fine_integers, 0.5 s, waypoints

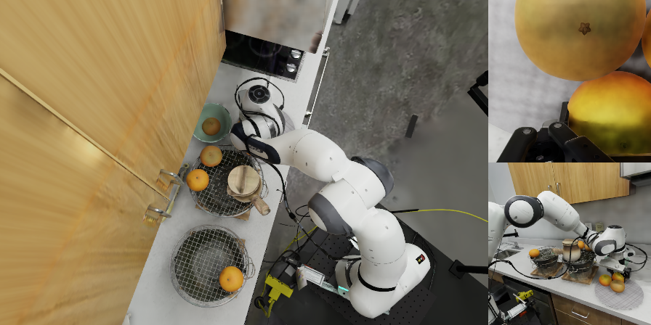R 681 -166 212, 12 4 -99, -16 99 2, 73. Camera 353 220 1510, 18 -20 -96, -76 -65 0
68095,-16615,21164,-2426,30031,515,7273

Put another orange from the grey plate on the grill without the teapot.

67445,-15855,28164,-2537,30060,535,3255
